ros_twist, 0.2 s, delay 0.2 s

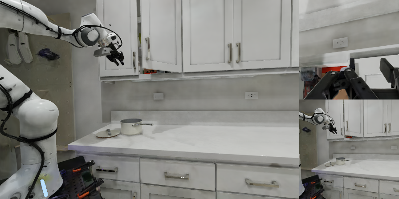R 462 182 583, 71 36 -61, -42 91 4, 43. Camera 58 -678 342, 62 78 -4, 78 -62 -2

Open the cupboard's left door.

twist: {linear: {x: 0.161, y: 0.060, z: 0.084}, angular: {x: 0.11, y: -0.31, z: 0.06}}
gripper: {position: 0.044}
